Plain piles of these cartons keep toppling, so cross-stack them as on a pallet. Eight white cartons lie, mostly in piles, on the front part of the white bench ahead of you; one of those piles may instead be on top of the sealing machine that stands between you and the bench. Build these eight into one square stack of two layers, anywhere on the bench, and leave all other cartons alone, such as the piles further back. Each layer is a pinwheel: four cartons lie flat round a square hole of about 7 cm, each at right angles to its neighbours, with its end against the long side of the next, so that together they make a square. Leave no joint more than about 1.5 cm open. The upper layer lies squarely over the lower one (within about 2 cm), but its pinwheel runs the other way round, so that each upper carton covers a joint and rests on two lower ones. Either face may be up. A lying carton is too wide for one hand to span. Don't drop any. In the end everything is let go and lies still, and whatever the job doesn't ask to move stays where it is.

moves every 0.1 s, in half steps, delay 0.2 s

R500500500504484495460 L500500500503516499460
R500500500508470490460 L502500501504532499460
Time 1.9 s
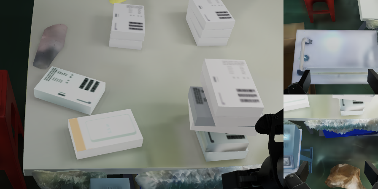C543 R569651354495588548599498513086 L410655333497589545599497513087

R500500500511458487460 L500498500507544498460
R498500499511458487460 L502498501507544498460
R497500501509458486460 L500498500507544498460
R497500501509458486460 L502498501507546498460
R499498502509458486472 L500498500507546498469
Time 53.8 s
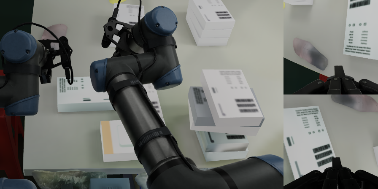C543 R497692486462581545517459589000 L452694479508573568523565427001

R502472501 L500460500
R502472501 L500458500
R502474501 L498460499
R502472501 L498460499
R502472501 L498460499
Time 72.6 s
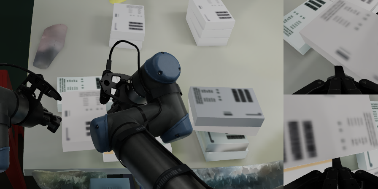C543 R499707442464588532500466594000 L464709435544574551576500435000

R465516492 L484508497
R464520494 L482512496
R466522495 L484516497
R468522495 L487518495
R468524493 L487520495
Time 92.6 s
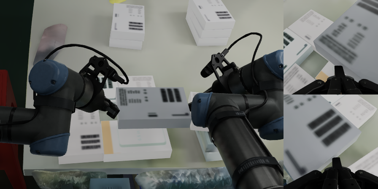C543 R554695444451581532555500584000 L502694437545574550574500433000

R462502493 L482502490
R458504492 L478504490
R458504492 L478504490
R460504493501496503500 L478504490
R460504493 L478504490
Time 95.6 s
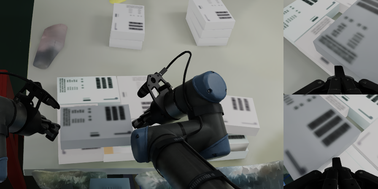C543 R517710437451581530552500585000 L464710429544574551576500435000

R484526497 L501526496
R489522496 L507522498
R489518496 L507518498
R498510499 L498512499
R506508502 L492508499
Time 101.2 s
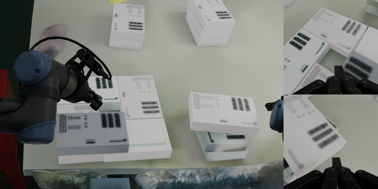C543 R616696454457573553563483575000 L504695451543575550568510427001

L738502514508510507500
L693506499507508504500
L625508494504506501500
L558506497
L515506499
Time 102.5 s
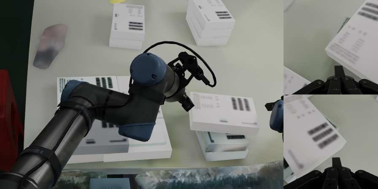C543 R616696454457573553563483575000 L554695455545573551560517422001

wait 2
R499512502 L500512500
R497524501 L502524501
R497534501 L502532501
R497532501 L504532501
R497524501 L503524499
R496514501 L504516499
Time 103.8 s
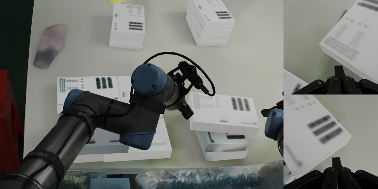C543 R615704454457573553563483576000 L556703455545573551560517422001

R487518502 L511518499
R487520500 L511516499
R487510502 L513508498
R487504502 L516502497
R485500501 L516496497
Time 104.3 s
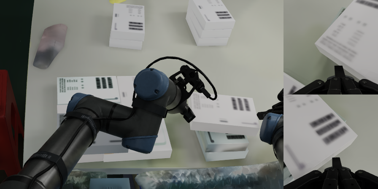C543 R613707454457573553563483576000 L558706455545573551560517422001

R487496500 L512494496
R489490501 L510490495
R489478501 L510478495
R491466501 L510466495
R490456503 L510456495
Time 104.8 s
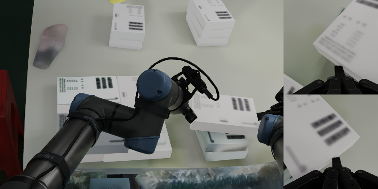C543 R612707454457574553564483575000 L559706455544574551561517423000

R490458503 L510456495
R490470503 L510468495
R491482501 L510480495
R490490503 L510488495
R491490501 L510488495
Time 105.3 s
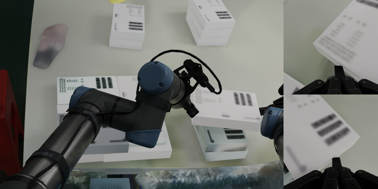C543 R612702454457574553564483575000 L559701455544574551561517423000

R491490501 L510488495
R491490501 L510488495
R490492503 L510488495
R491492501 L510488495
R491492501 L510488495
R491492501 L510488495
R491492501 L510488495
R491492501 L510488495
R491492501 L510488495
R480492508 L501488498
R470492513 L489488502503500499500
R460492518502496501500 L478488507
R458494517 L478488507503498499500
R459496520 L480488508
R460496518500496500500 L478488507
R459496520 L478488509501500498500
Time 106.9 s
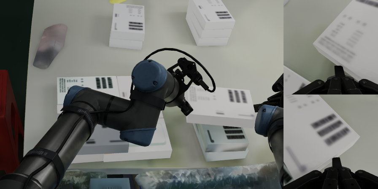C543 R607701457457573553563483576000 L553701457543574552562518424000

R466496514 L485488506
R465496515 L485488506
R465496515502496501500 L485488506503500499500
R457496519 L478488507
R460496518 L478488507
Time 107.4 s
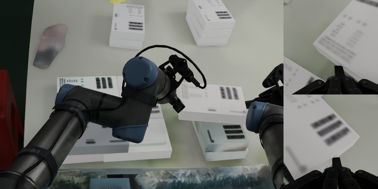C543 R601701460457574552562483577000 L547701459542574552563517424000

R457494519499496502500 L478488509501500498500
R460496518 L480488508
R460496518499496502500 L480488508501498498500
R464496513 L485488507
R465496515502496501500 L485488506
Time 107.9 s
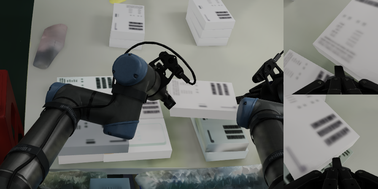C543 R594701463455574551561483578000 L541701462542574553564517425000

R463496515 L483488507
R460496518 L480488508503500499500
R458496517502496501500 L480488508
R458496517 L478488507501498498500
R458496517 L478488509
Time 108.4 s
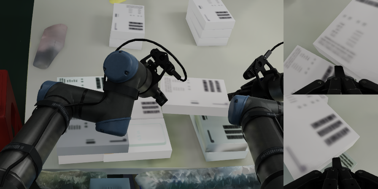C543 R588701466455574551560483578000 L535701464541574554565518426000

R458496517500496500500 L480488508
R465496515 L485488507
R466496514 L485492506503500499500
R463496515 L485490507
R459496515499496502500 L480492508
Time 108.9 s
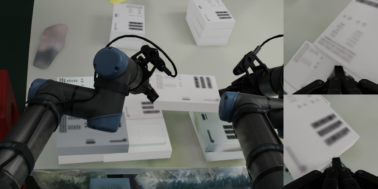C543 R582701470454574550558482579000 L529701467540574554566517427000

R458496517 L478488509501500498500
R459496515 L480490508
R458496517502496501500 L478490509500498500500
R458496517 L480492510
R464496513 L485494507
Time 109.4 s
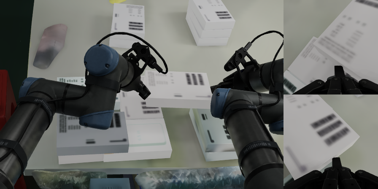C543 R576701473453574549557483580000 L522700469540574555568517428000

R464496513499496502500 L485494507
R463496515 L485496507501500498500
R458498517 L480496510
R459498515502496501500 L479498512
R459498515 L479498512501500498500
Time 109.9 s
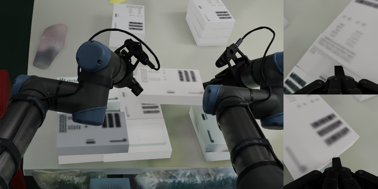C543 R570701476453574548556483581000 L517700472538574555569518429000

R458496517 L480498510
R464496513 L485496507501498498500
R464498513500496500500 L485500507
R464504513 L485504507
R459506515499494502500 L480506510
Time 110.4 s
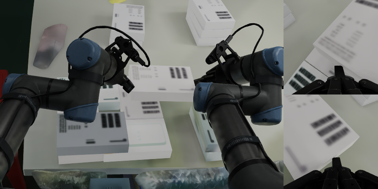C543 R564702479452574548555482582000 L511701474538574556570517431000

R461508516 L482506511503500499500
R459504515 L480504510
R459506515 L480504510503498499500
R459506515502496501500 L480508510
R466504512 L487506508
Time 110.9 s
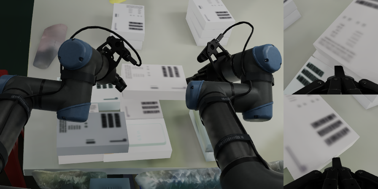C543 R557704483451574547553483583000 L504702476537573557571518432000

R464502511 L487506508
R464502513 L485504507500500500500
R459504515502496501500 L480506510
R459506515 L480506510
R459506514 L480506510501498498500
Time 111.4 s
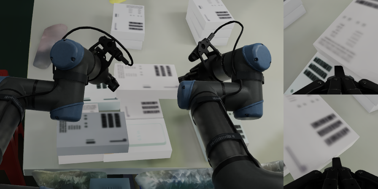C543 R552706486451574546552483583000 L499705479536574557572518432000

R459506514500496500500 L482506511
R461506514 L482506511
R464504511 L487506508
R466504512 L487506508
R464504513501496503500 L485506507500500500500
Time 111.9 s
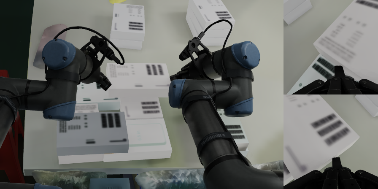C543 R546708489450574545551482584000 L493707481535574558573518434000

R459508515 L480508510
R462506512 L482506509
R465510509 L487510508501500498500
R472516507 L492516506
R477522505 L499522504
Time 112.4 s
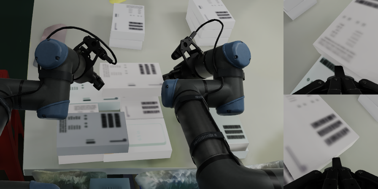C543 R540710492449573545550482585000 L488709483534574558573518434000

R482524502 L504528501
R487522500 L507524498
R488520498 L507520498
R496512499 L498510499
R506508502 L489506501
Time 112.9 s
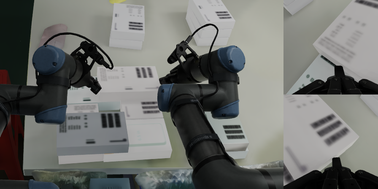C543 R539716493449573545550482585000 L487715484534574558574517435000

R509494503 L485492499
R513484505 L485482499
R509470503 L487470500
R508464503 L492460499
R506456502 L492456499
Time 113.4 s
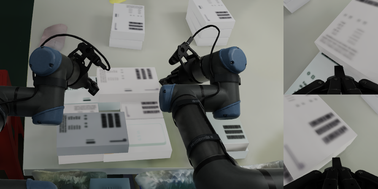C543 R541716493448573544549483585000 L485715483535574558573517434001

R506456502 L494456500
R504456501 L493456502
R506456502 L493458502
R504466501 L494468500
R504480501 L496480501
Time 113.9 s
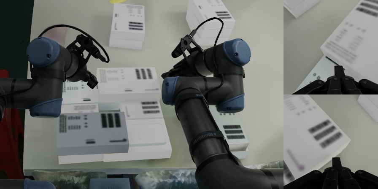C543 R541708493448573544549483585000 L484707483535574558573517434001

R502490501 L497488501
R502490501 L497492501
R502490501 L497492501
R500492500 L498494499
R500496500 L498494499
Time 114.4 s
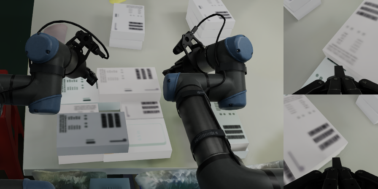C543 R542706493448573545549483585000 L484705483535574558573517434001

L498496499
hold
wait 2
R511500498501498498500
R542498487505494491500
R588496473510490484500
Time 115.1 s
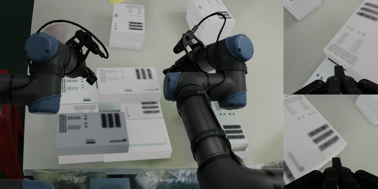C543 R542706493448573545549482585000 L483705483535573558573517434001

R628496455515486475500
R656496439519484470500
R670498423520480467500
R675500408518478466500
R668502399516478465500
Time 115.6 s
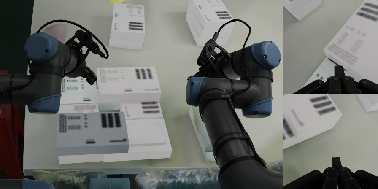C543 R570705482457576548535465587000 L483705483535573558573517434001

R652504396514478467500
R628504404510482470500
R597504421508484477500
R560504449505490485500
R527502476502496494500
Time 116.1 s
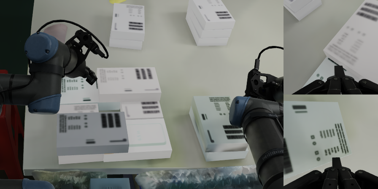C543 R602705461469581550510450586000 L483705483535573558573517434001

R506502494
hold
hold
hold
L537500491
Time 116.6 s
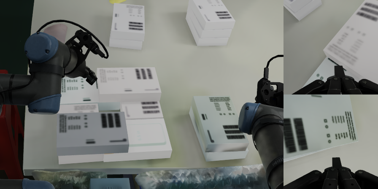C543 R605705458470581550507449586000 L483705483535573558573517434001

L634504466496500494500
L756508425491500489500
L708506436493500489500
L734506409491500489500
L756506383490500486500
L729506393491502489500
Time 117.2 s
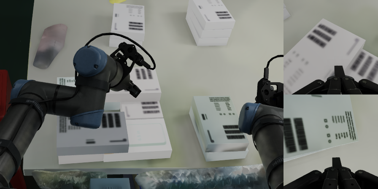C543 R605705458470581550507449586000 L519706473539573555574510434001

L679504403492500491500
L617502430494500494500
L599502439496500494500
L525500483
hold
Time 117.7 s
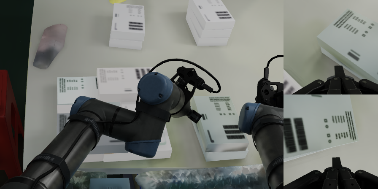C543 R605705458470581550507449586000 L563707450546573550574500433001

hold
hold
R500512500 L502508501
R498524499 L504516501
R498532499 L504522501
R497532501 L504530499
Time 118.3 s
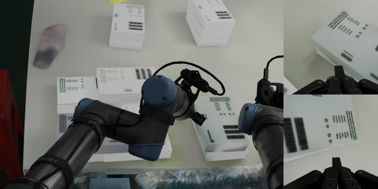C543 R605708458470581550507449586000 L563707451546573551574500433001

R497522501 L505524498
R496514501 L505520498
R496508501 L504518499
R494508500 L506520500
R496510501 L506520500
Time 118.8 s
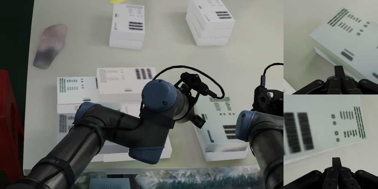C543 R605712457470581550508449586000 L563710451546573551574500433001

R494508500 L509516499
R493508502 L506516500
R489508501 L511520499
R487506500 L512524502
R487504500 L515526501
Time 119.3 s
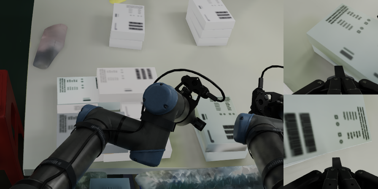C543 R604715457470581550508449586000 L564713451546573551574500433001

R485500501 L515518499
R483496500 L518510496
R483496500 L516504495
R487490500 L512502496
R487486502 L510498495
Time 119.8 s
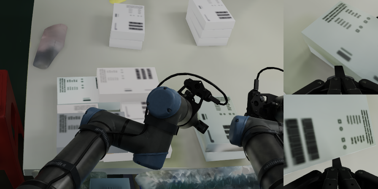C543 R602716457470581550508450586000 L567715451545573551575500433001

R489474502 L510486495
R489462502 L510474495
R489454502 L510464495
R489456502 L510464495
R489470502 L510476495
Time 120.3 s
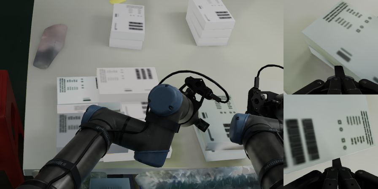C543 R602712457470581550508450586000 L567712451545574551575500434000

R488482504 L510488495
R489490502 L511496493
R489490502 L511496493
R489490502 L510496495
R489490502 L510496495
R489490502 L510496495
R489490502 L510498495
R489490502 L511498493
R489490502 L511498493
R489490502 L510498495
R489490502 L512498496
R489490502 L512498496
R489490502 L511498493
R489490502 L511500493
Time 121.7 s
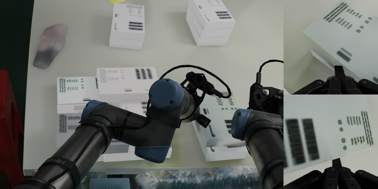C543 R602710457470581550508450586000 L567709451545573551575500434000

R489490502 L511500493
R489490502 L512498496
R489490502 L512498496
R479486505 L501494496
R468482508 L489494496
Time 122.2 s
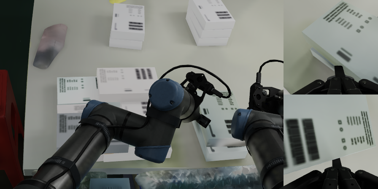C543 R602710457470581550508450586000 L567709451545573551575500434000

R457478508 L479490499
R457476508 L478486501
R457476508 L478486501
R457478508 L477486499
R457478508 L477486499
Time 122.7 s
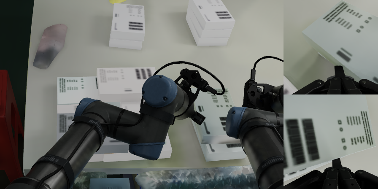C543 R596708458470581550508450586000 L561707452545573551575500434000

R462480506 L484488499
R462480506 L484488499
R462478506 L484488499
R458478507 L479488499
R458478507 L478486501
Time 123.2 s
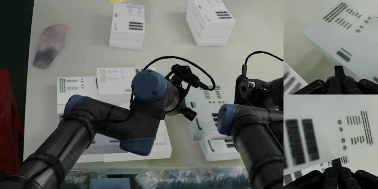C543 R589705459470581550508450586000 L554705453545573551575500434000

R457478508 L478486501
R457478508 L478486501
R458478507 L479486499
R462478506 L484488499
R462480506 L484490499
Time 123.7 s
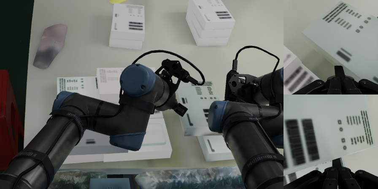C543 R583703460470581550508450586000 L548702454545573551575500434000

R460482505 L483492500
R456482506 L477492500
R458482507 L481492500
R458486507 L479494499
R458486507 L479496499
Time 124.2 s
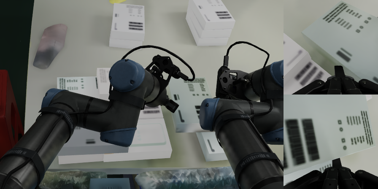C543 R577701461470582550508450586000 L541701455545573551575500434000

R455488508 L477498500
R455488508 L478498501
R455488508 L476498502
R455490508 L476498502
R455490508 L477498500
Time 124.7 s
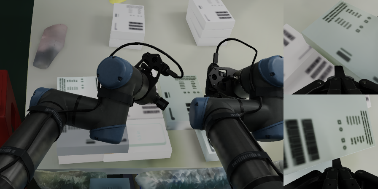C543 R570701462471581550508450586000 L534700456545573551575500434000

R461492508 L483498500
R459494507 L483498500
R459494507 L481500500
R453494507 L477498500
R455494508502496501500 L477498500
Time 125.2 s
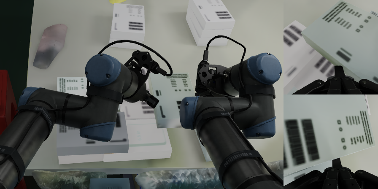C543 R563700463471581550508450586000 L528700457545573551575500434000

R455494508 L476496502
R455494508 L476498502
R453494507 L476498502
R460494505 L483498500
R460494505 L483498500
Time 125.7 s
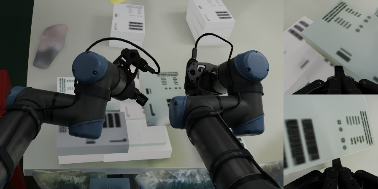C543 R555700465470581550507450586000 L520700459545573551575500434000

R460494505 L481498500501500498500
R453494507 L476498502
R455494508 L476498502
R455492508 L476496502
R454494505 L477498500
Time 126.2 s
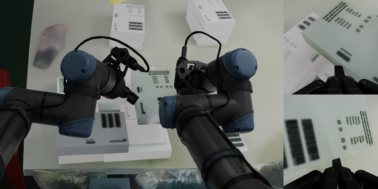C543 R549700466470581550507450586000 L514701460545573551575500434000

R454494505 L477498500
R460494505 L482498502
R459494507 L482498502
R460494505 L480498502
R454494505 L476498502
